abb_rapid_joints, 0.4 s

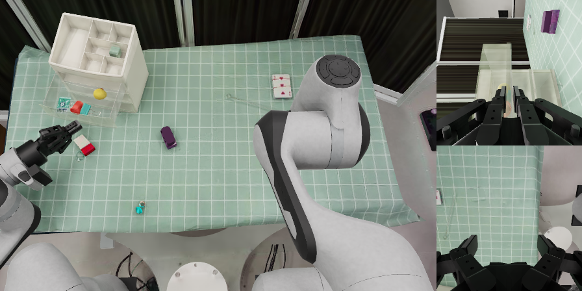R joints 1 -41 0 -153 0 114 46, 335 -244 307, 3 1 -100, -100 1 -3, 85. L joints -52 -93 116 -145 5 146 156, 457 336 139, 61 -80 0, 0 0 -100, 10. Camera 1 -46 1161, 36 -2 -93, -2 -100 1
T_ROB_R: MoveAbsJ [0.7,-41.2,-0.1,-153.2,0.4,113.6,46.1], vmax, fine, tool0;
T_ROB_R: g_MoveTo 85.0;
T_ROB_L: MoveAbsJ [-51.7,-93.2,115.7,-145.0,5.5,145.6,156.1], vmax, fine, tool0;
T_ROB_L: g_MoveTo 10.1;

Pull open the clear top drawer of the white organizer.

T_ROB_L: MoveAbsJ [-51.0,-93.7,116.0,-145.2,6.9,145.3,155.1], vmax, fine, tool0;
T_ROB_L: g_MoveTo 0.2;
